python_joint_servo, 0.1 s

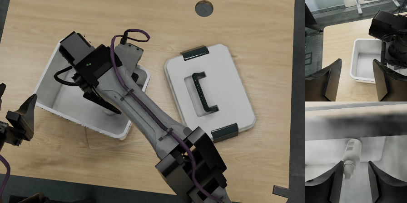R joints 49 132 119 -74 7 69, 287 117 69, 13 -5 -99, -34 -94 0, 43. L joints 32 32 46 -28 41 13, 235 254 297, 97 -16 -17, -17 -98 -7, 57. Camera 99 -13 949, 23 3 -97, 12 -99 0
right.servo_j([0.856, 2.310, 2.082, -1.293, 0.127, 1.198])
right.gripper.move(0.043)
left.servo_j([0.559, 0.551, 0.808, -0.482, 0.712, 0.220])
left.gripper.move(0.057)

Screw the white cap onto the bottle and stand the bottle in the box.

right.servo_j([0.857, 2.308, 2.093, -1.309, 0.131, 1.199])
right.gripper.move(0.044)
left.servo_j([0.559, 0.551, 0.808, -0.484, 0.712, 0.220])
